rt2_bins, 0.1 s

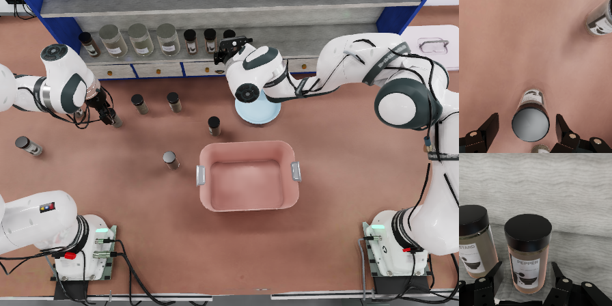R 670 23 153, 87 15 -47, 18 -98 1, 62. L 431 474 85, 1 -1 -100, 92 39 0, 72. Camera -88 27 1045, 35 0 -94, -1 -100 -1

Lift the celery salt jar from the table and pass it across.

0 126 128 129 128 128 128 76 128 128 128 128 128 128 49
